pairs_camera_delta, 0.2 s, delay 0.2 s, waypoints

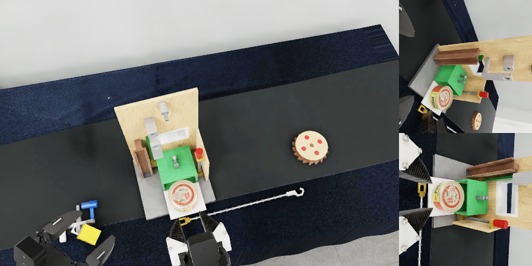R -22 209 970, -21 -34 92, 96 -24 13, 49. L -217 192 878, 51 -48 71, 82 51 -25, 84. Camera 1007, 0 -44 -90

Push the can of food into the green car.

R: position x=+1 y=+1 z=+1 rotation rx=-0.1 ry=+0.0 rz=-0.1 grip=-14 | L: position x=+0 y=+0 z=+0 rotation rx=+0.1 ry=+0.0 rz=+0.0
